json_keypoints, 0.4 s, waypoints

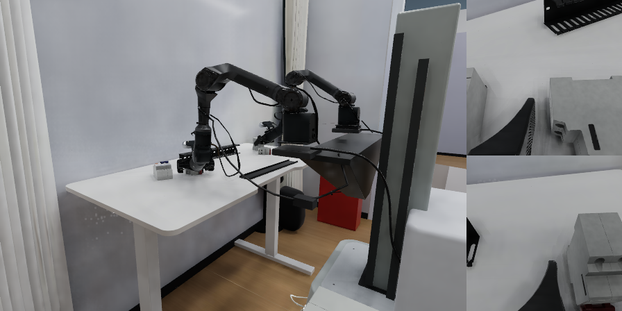R 483 -339 51, 84 -15 -53, -18 -98 -1, 67. L 465 250 23, 72 -53 -45, -60 -80 -1, 98. Camera -316 1052 314, 57 -79 -21, -81 -58 0
{"right": {"points": [382.4, -320.4, 114.1, 490.7, -296.0, 51.2, 474.9, -381.1, 50.5]}, "left": {"points": [379.0, 313.9, 77.6, 429.7, 202.9, 22.7, 500.5, 297.8, 24.1]}}

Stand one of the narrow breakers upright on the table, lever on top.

{"right": {"points": [381.7, -321.9, 113.0, 488.8, -297.4, 48.5, 473.9, -382.1, 48.8]}, "left": {"points": [379.8, 313.3, 77.0, 431.1, 203.0, 21.3, 500.7, 298.8, 21.6]}}
